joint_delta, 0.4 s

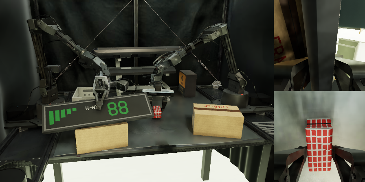R joints 4 23 8 0 59 105, -39 -35 34, -2 2 -100, -18 -98 -1, 38. L joints -17 -7 47 -67 60 27, -246 242 137, -82 2 -57, -57 -2 82, 30. Camera -1068 220 459, 95 -14 -29, -15 -99 0

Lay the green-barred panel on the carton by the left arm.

R504506510498497504462 L503514513477501514470
